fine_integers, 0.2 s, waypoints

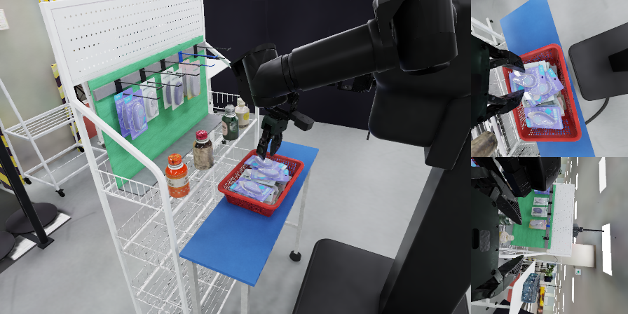R 340 -233 278, 99 15 7, 14 -99 9, 89. L 357 -54 -3, 14 6 -99, 30 95 10, 49. Camera 50 872 618, 36 -76 -54, -91 -42 0
34032,-23297,27767,-21026,-2471,-22594,8940,35667,-5396,-328,4644,29695,1265,4888

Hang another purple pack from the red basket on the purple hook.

34032,-23297,27767,-21026,-2471,-22594,8940,35706,-5352,-1846,4571,29798,1234,5032
